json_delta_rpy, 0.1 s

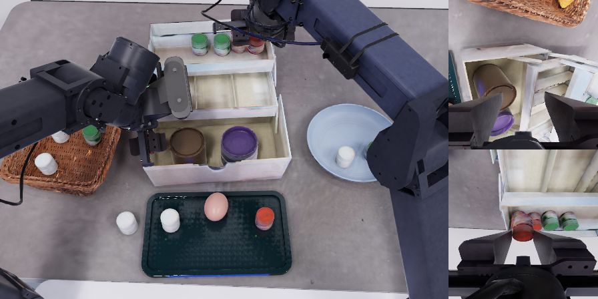R 492 -42 208, 57 10 -81, -14 99 2, 33. L 337 134 148, 52 -17 -84, 85 17 49, 55. Camera -102 -8 715, 56 3 -83, 4 -100 0

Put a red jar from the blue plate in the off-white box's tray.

{"right": {"position": {"x": 0.2, "y": -0.4, "z": 0.2}, "grip": 0.22}, "left": {"position": {"x": -12.3, "y": 5.2, "z": -7.9}, "rotation": {"roll": -4.5, "pitch": 3.2, "yaw": 5.6}, "grip": 0.63}}
